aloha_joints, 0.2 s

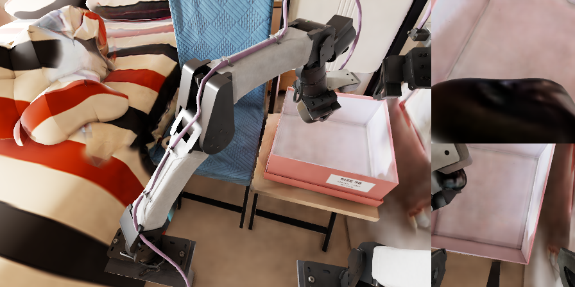R joints -12 75 90 -78 -6 -11, 282 -274 305, 46 0 -89, 1 -100 0, 90. L joints -44 137 138 -64 2 25, 401 -167 171, 29 -34 -90, -91 -37 -16, 75. Camera -82 -5 559, 63 19 -76, 18 -98 -10
[-0.770, 2.388, 2.400, -1.124, 0.038, 0.441, 0.83, -0.214, 1.317, 1.575, -1.359, -0.098, -0.196, 1.00]

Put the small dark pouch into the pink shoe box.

[-0.810, 2.479, 2.474, -1.032, 0.011, 0.378, 0.78, -0.214, 1.317, 1.575, -1.359, -0.098, -0.196, 1.00]
